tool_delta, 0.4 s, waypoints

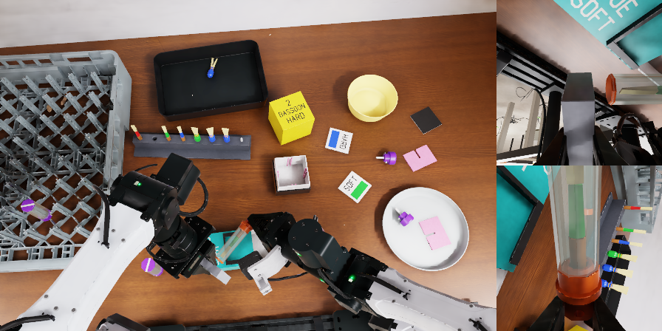R 5 803 190, -68 51 53, -37 -86 34, 19. L -83 763 101, 40 87 -30, 59 1 80, 16. Camera 915, -1 93 36, 100 1 0

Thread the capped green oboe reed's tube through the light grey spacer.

R499500501499497497495 L500499499501500501484
